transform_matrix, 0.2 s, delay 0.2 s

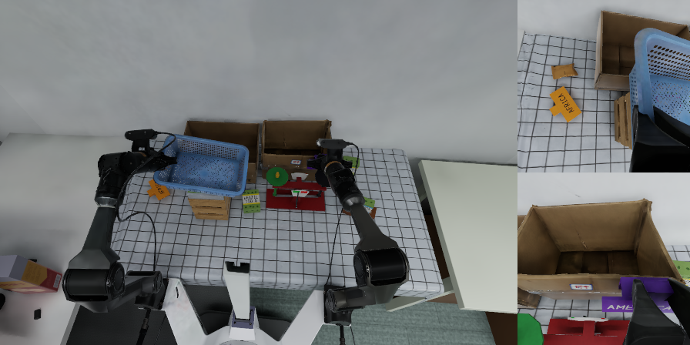R 439 -242 232, 79 3 -61, 4 -100 0, 26. L 332 279 302, 62 -13 -78, 1 -98 18, 5. Camera -155 -40 1026, 54 3 -84, 7 -100 2
right matrix: 0.610 0.043 0.791 0.439 0.028 -0.999 0.032 -0.242 0.792 0.002 -0.611 0.232; gripper: 0.026
left matrix: 0.787 0.012 0.617 0.332 0.119 -0.984 -0.132 0.279 0.605 0.177 -0.776 0.302; gripper: 0.005

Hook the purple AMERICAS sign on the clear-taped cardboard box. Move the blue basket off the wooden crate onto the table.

right matrix: 0.600 0.037 0.799 0.456 0.024 -0.999 0.028 -0.243 0.800 0.002 -0.600 0.237; gripper: 0.000
left matrix: 0.787 0.011 0.617 0.332 0.118 -0.984 -0.133 0.279 0.606 0.177 -0.776 0.302; gripper: 0.000
